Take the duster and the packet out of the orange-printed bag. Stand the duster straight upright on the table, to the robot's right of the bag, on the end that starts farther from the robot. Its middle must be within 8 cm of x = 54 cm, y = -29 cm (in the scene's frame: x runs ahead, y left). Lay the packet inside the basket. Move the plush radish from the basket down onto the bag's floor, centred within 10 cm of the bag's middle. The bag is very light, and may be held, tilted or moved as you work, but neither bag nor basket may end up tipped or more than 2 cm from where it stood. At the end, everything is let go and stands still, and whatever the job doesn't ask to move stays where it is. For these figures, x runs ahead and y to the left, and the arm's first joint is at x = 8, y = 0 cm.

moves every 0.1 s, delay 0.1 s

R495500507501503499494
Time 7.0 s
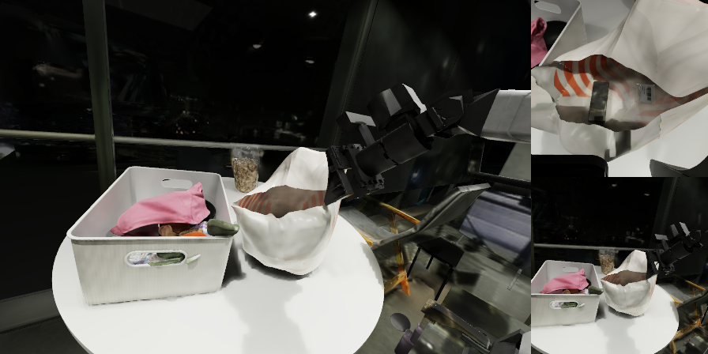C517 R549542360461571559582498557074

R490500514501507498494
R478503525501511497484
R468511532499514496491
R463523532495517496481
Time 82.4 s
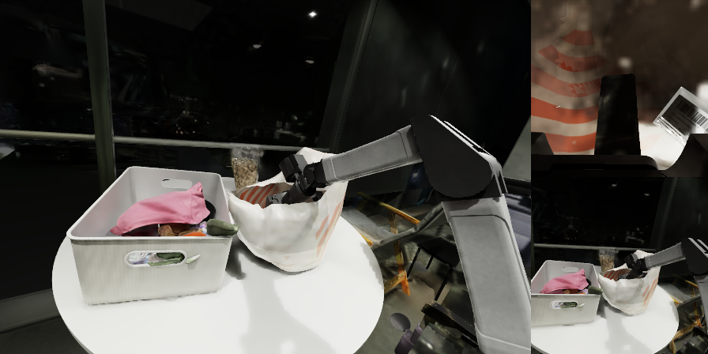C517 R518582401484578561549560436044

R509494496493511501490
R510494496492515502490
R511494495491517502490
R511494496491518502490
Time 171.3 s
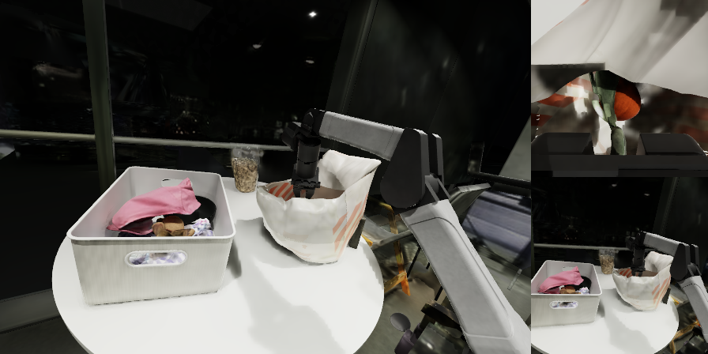C517 R540565395517592536598490480009

hold
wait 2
R502496502501499499492
R504492505502498498492
R505493511503497497492
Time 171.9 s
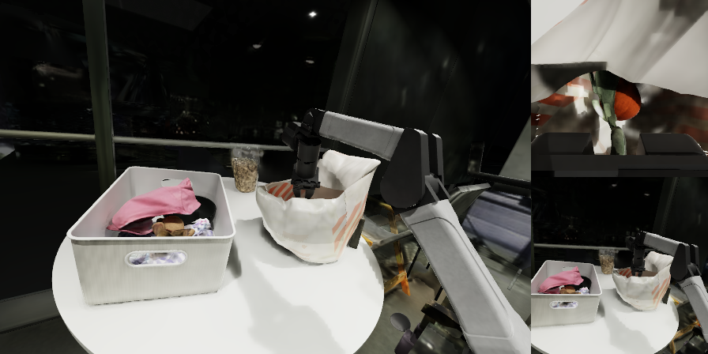C517 R539565395516592535598491481009

R507496516505496495492
R511501515504495494492
R515505513504496493492
R514503512504497493492
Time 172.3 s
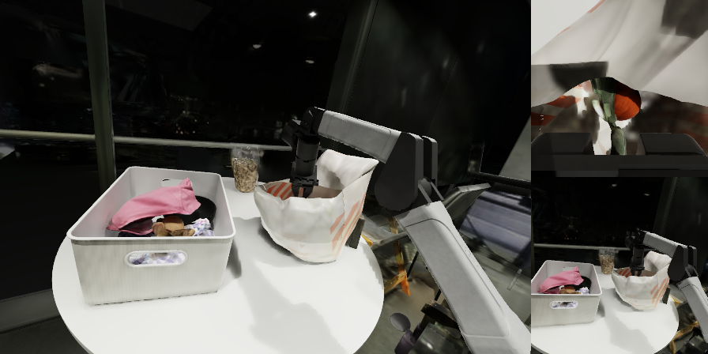C517 R538564396514592537598491484009

R512502512505499494492
R511497512506499495492
R511497512506500496492
R512497512506500496492
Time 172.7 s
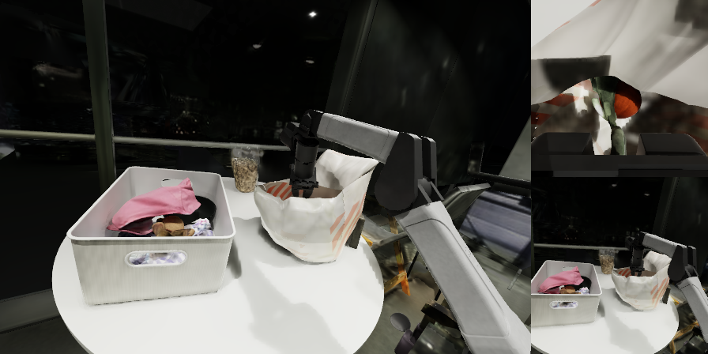C517 R539566396515592536598489486009

R511497512505500496492
R509494510505500497492
R507493508504501498492
R506494507504501499492
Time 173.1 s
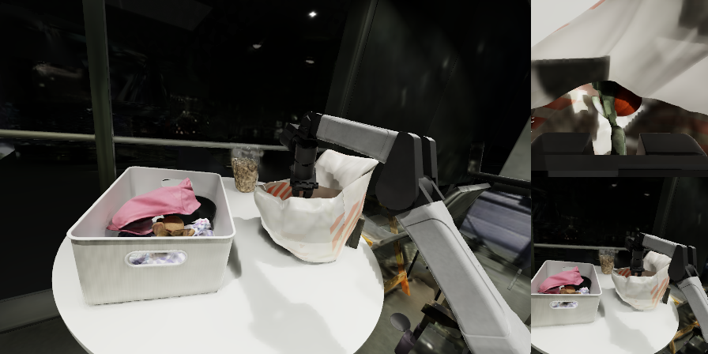C517 R540567398517591538598487487009

R505494504503501499492
R502495502
R500492499
R500492499
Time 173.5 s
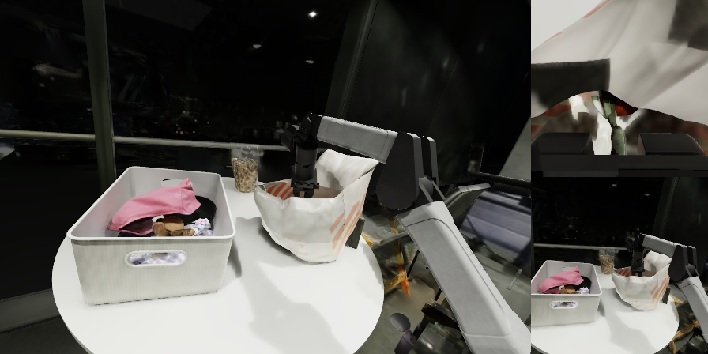C517 R541567399519590540598485486009

R500493499
R499493499
R499494499
R499495499
R499496499
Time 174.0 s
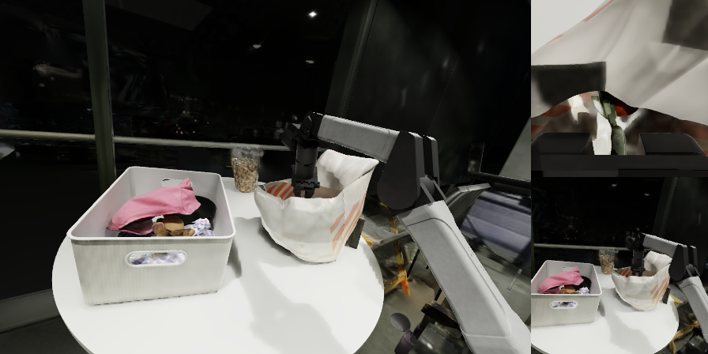C517 R541566399519590540598486486009

R499498499
R499498499
R499498499
R499498499
hold
R500500498
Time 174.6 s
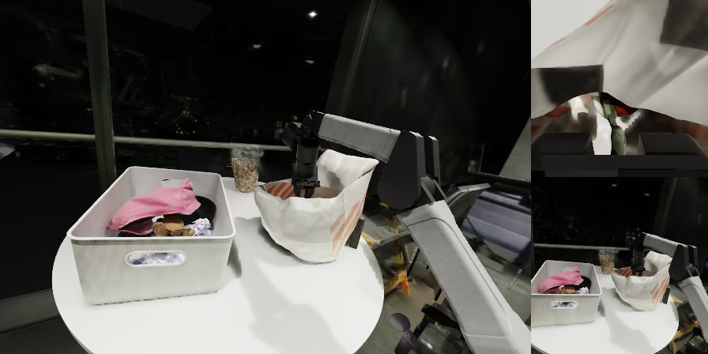C517 R541565400518589541598486486009

R501501498
R501501498
R501501498
R501501498
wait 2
R500502499
R500502499
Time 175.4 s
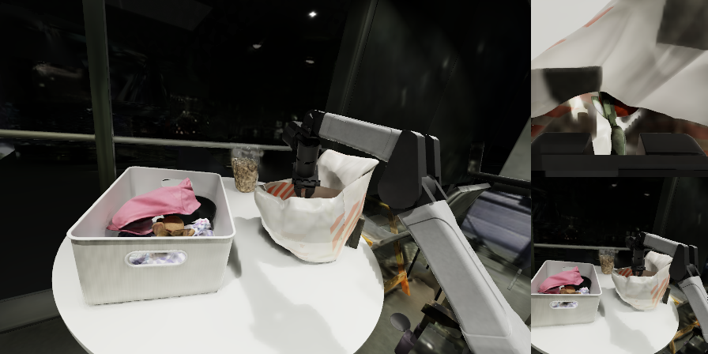C517 R541565399518589541598487486009

R500503499
R500503499
R500503499
R500503500
R500503500499500500520
R500503500499500500520
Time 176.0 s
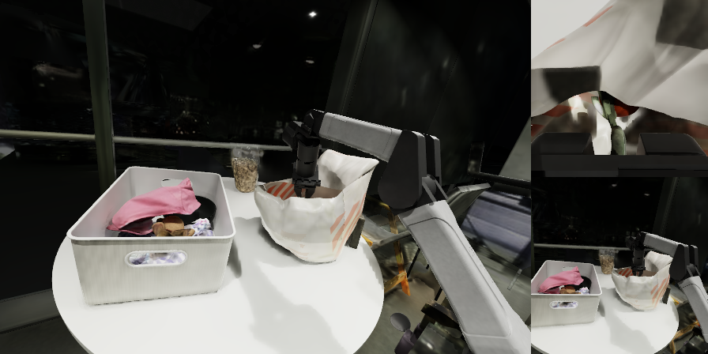C517 R541565399518589541598486486009

R500503500499500500519
R499503499
R499502499
R499502499
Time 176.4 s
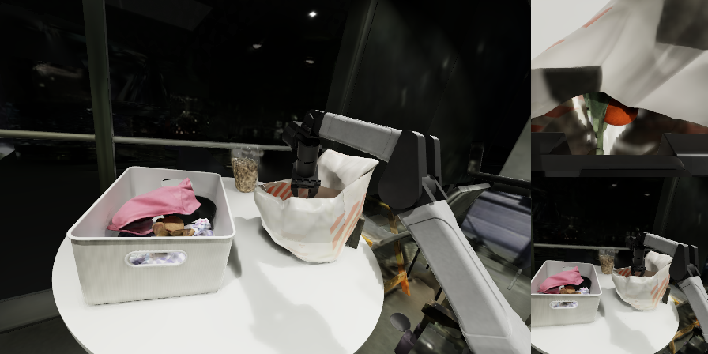C517 R541565399518589541598486486029

R498496503501496499500
R496489507503491498500
R493481510506487499500
R491479512507485499500
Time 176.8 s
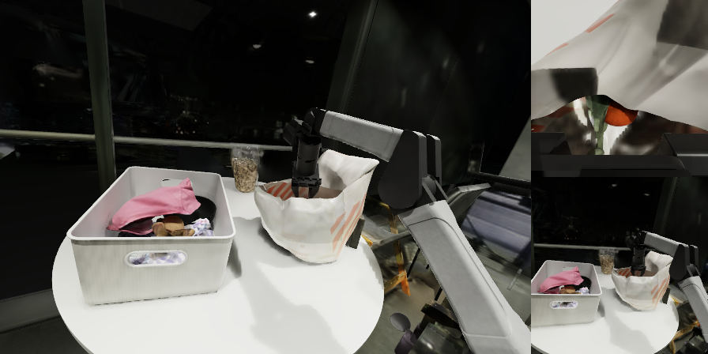C517 R541563400517589543598486489029

R484479512507482501500
R476472515510479504500
R462468518512471509487
R452469519512464513487
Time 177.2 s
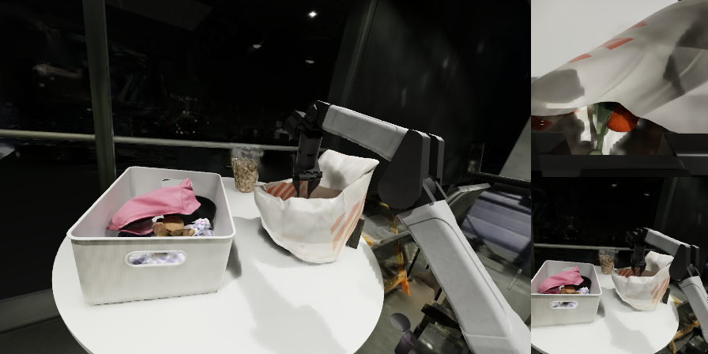C517 R540558402512587548599485503024

R446473520512460516488
R444477520513458518495
R453486516511465515491
R462494512508472511500
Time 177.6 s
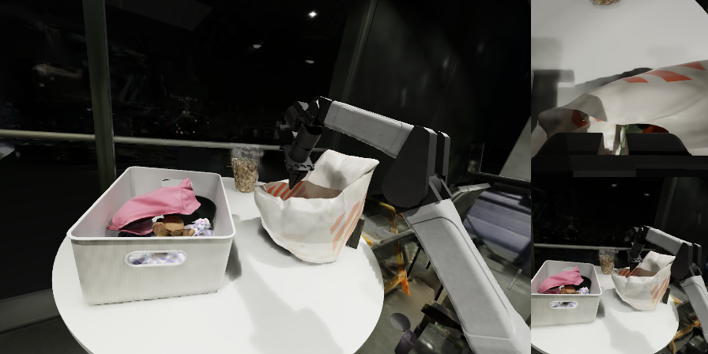C517 R528554405486584552594495534000

R473495510507481508500
R481494508506488506500
R487496507504492505500
R490493506504495504500
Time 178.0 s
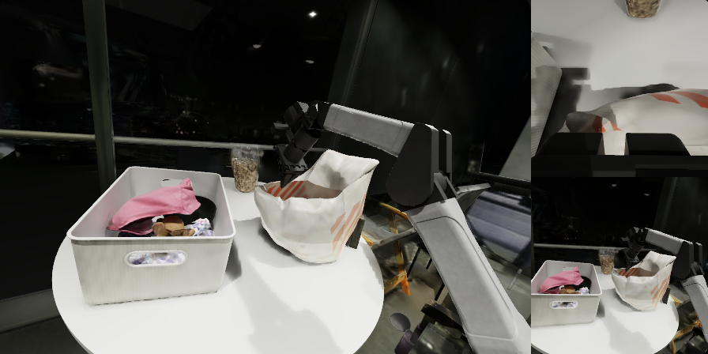C517 R523555406473582550587499549000

R490492506504496504500
R491492506504497504500
R493492506504497504500
R495493505503498503500
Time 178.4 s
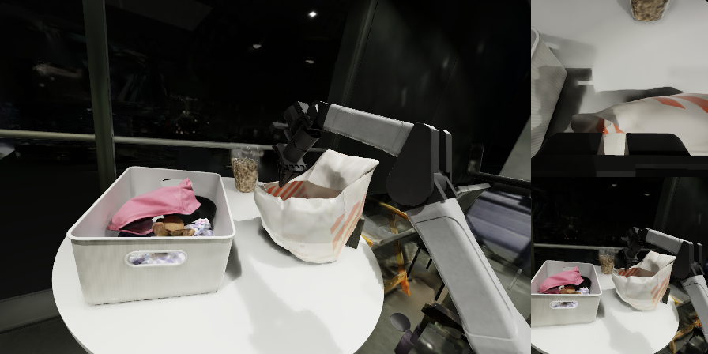C517 R521555406470581550586500552000

R497495502
R499497500
R501498499
R502498499
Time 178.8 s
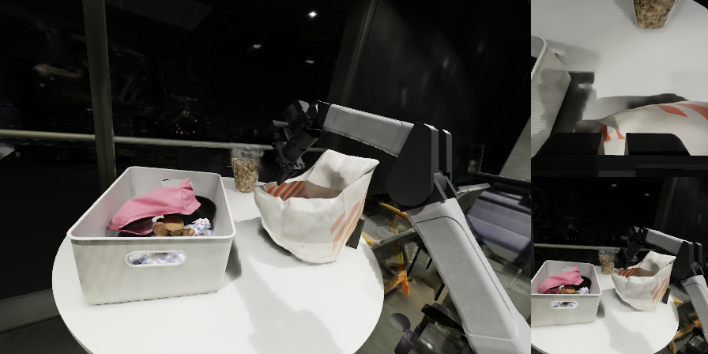C517 R520554407467579551585501553000

R501498499
hold
hold
R501502499
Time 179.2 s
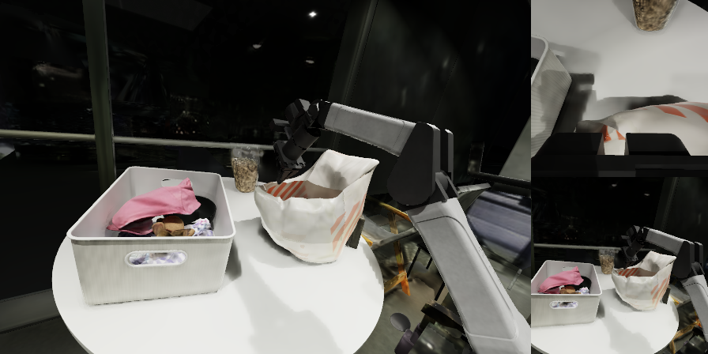C517 R520553407467579552585501553000

R501502499
R501502499
R501502499
R499507501499500499500
R496512503499498499500
R494518504499497498500
R492524505498497498500
R490530507497497498500
R487536507496496498500
R484539504495496497500
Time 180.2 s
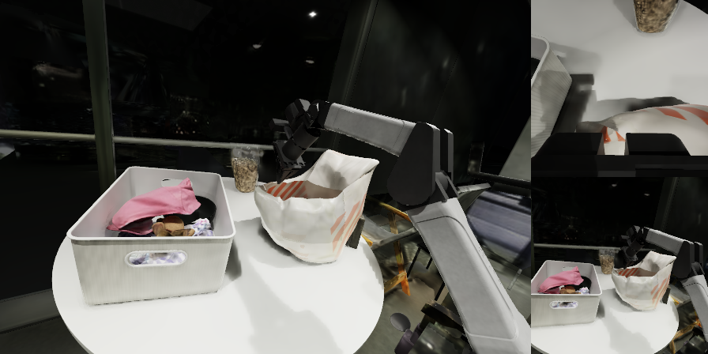C517 R519553408466578552584500554000

R481538501495495497500
R479531494496495497500
R479523488496494497500
R480520485496494497500
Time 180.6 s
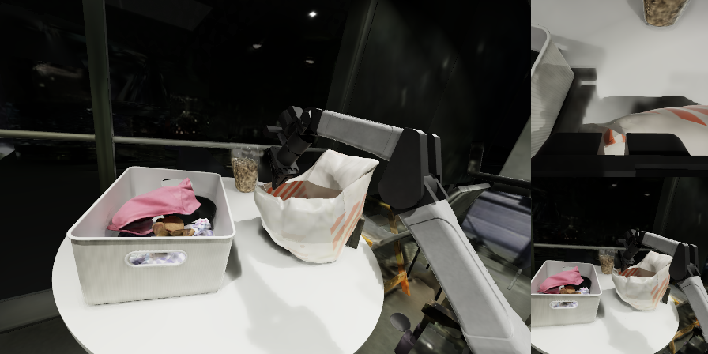C517 R516558407466580549582500557000

R482520483495494497500
R485521482495495496500
R487521480494495496500
R489520478494495495500
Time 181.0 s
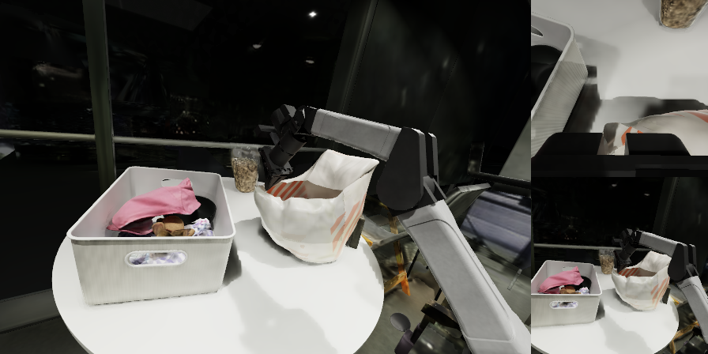C517 R511559403464581547579500561000

R490516477495495496500
R491513475495495496500
R491509475496494497500
R490502477497494498500
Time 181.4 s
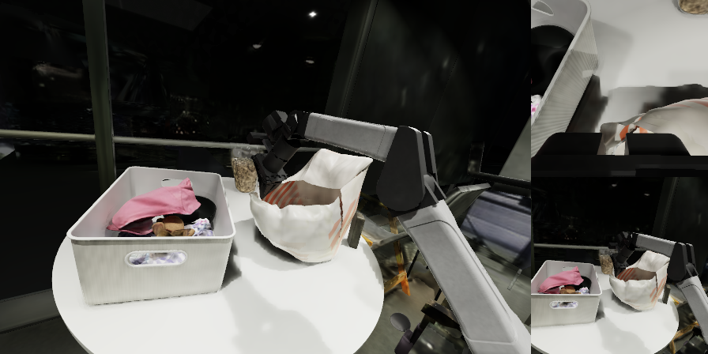C517 R508564396465584541576500564000

R490498477498494498500
R491497478498495499500
R494500476497495498500
R496502482497496498500
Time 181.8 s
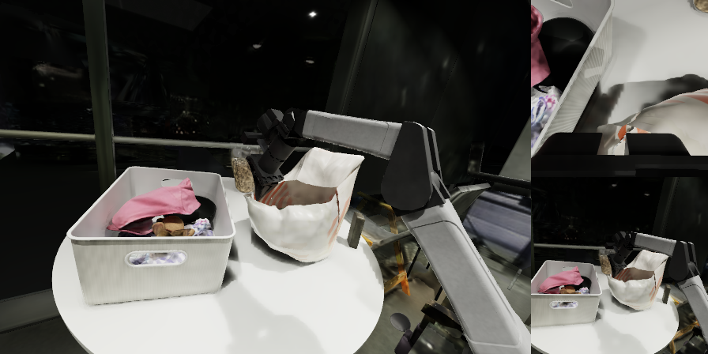C517 R505563391464585539573500568000

R498503489498498498500
R500504493
R501504494
R501504494
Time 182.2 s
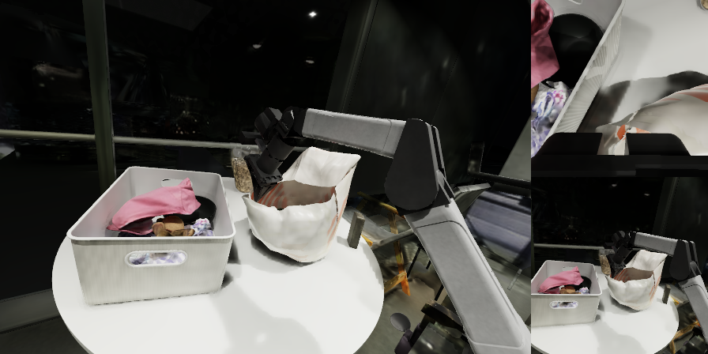C517 R504563388464585538572500569000

R500503495
R500503495
R501503495
R501503496
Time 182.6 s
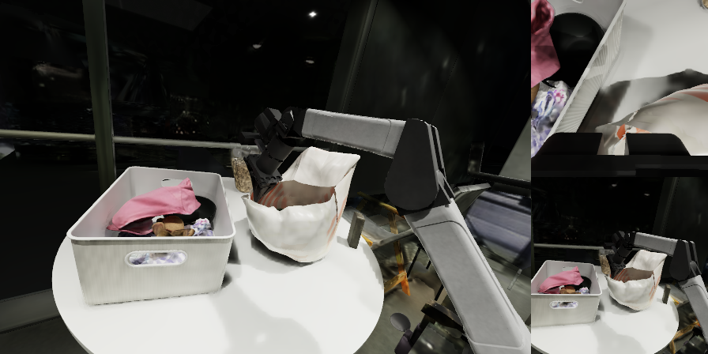C517 R504563388464585537572500569000

R502503497
R502502498
R502502499
R502502500
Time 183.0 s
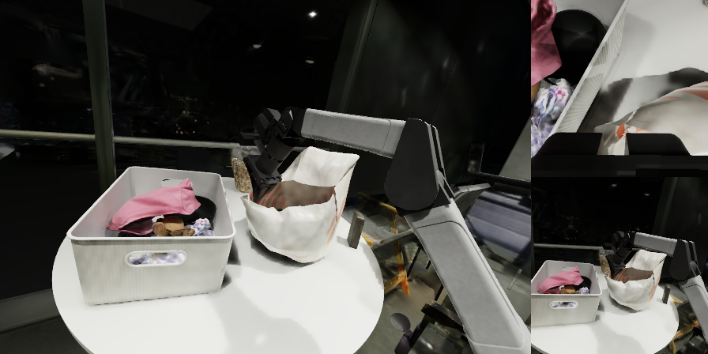C517 R504563387464586536572500570000

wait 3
R503500507
R506499513500502500500
R510498518500504500500
R511498523501506501500
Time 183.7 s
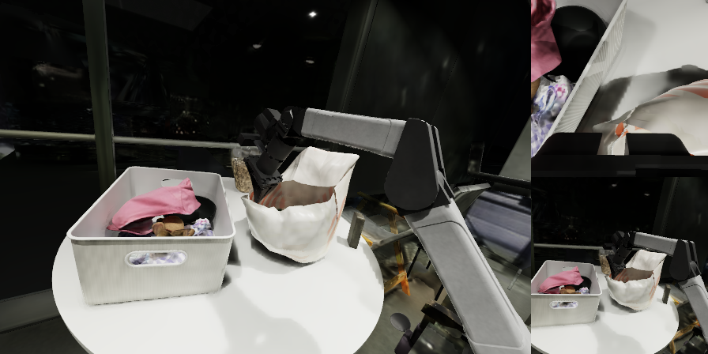C517 R505562387465586536572500570000

R517506523500508500500
R521515518498509499500
R522518512497510498500
R522516508497510498500
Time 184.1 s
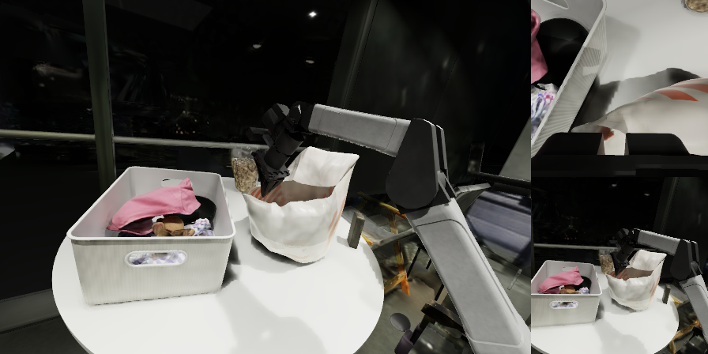C517 R510561391466586538575500566000

R519504507500511501500
R519494508502512503500
R519488507504512503500
R517487507506512504500
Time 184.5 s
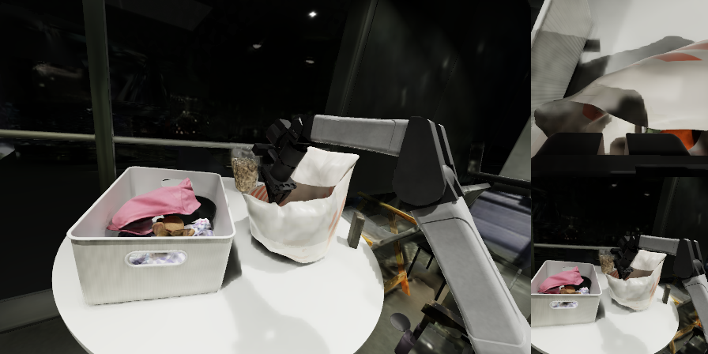C517 R517568388473591532579502561000

R511490502506509503500
R506493497506506502500
R499493495506503502500
R496494494505501502500
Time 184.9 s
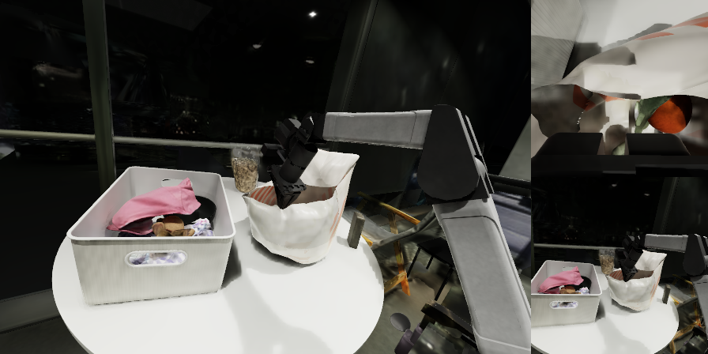C517 R523567384475591532582502557000

R491493492505500502500
R489493490505499503500
R490493488505499503500
R491493488505499502500
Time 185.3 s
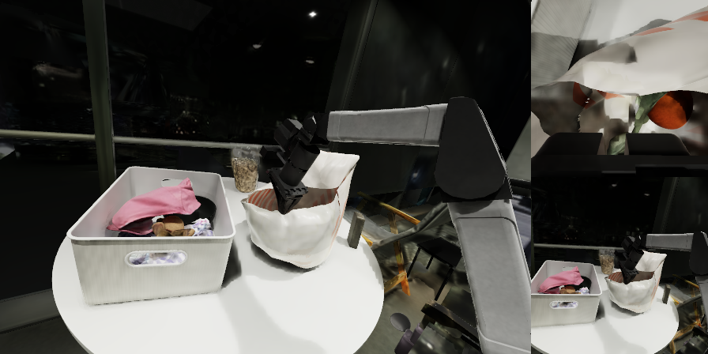C517 R523567377475592530580502560000

R490493489505499503500
R490494490505499503500
R491495491504499502500
R491495493504499502500
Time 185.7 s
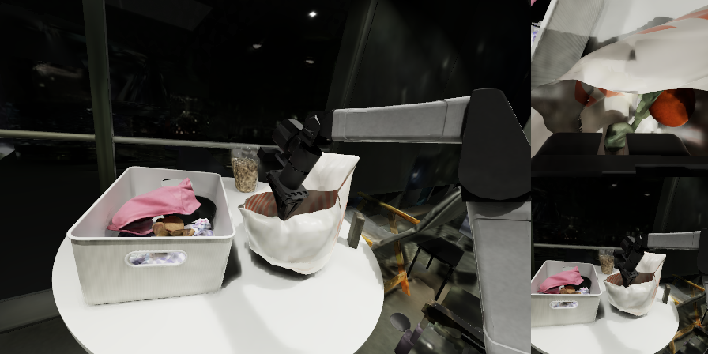C517 R522566369475593528577502564000

R492495499505501503500
R494496503504502503500
R494495509505503503500
R493495511505503503500
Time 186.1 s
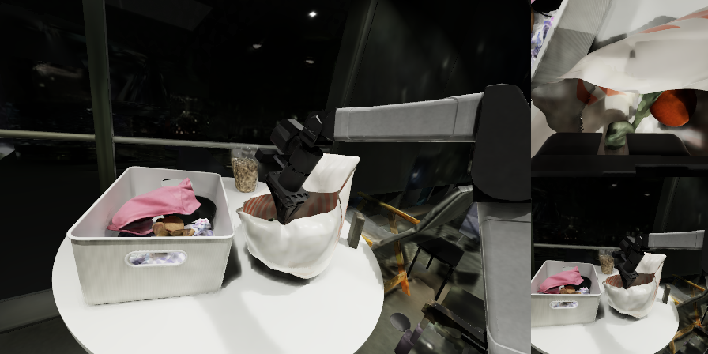C517 R522566365474593527575502566000

R493495511505503503500
R493495511505503503500
R494495510505503503500
R495496509504502502500
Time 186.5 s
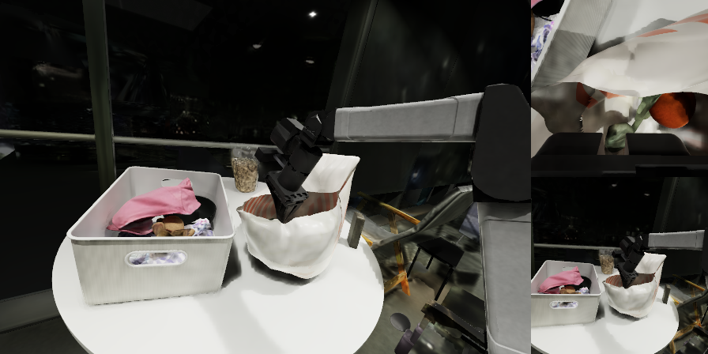C517 R521566366474592529576502565000

R497497506503501501500
R498498503
R499498501
hold
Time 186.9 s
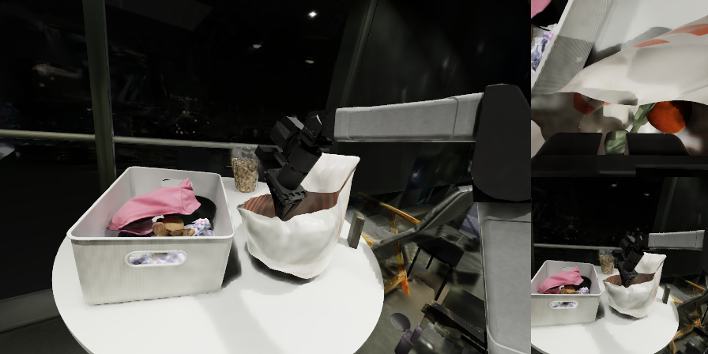C517 R520565368473591532577500564000

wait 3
R502494506502501502500
R505489512504502504500
R508484518506504506500
R511481522508504507500
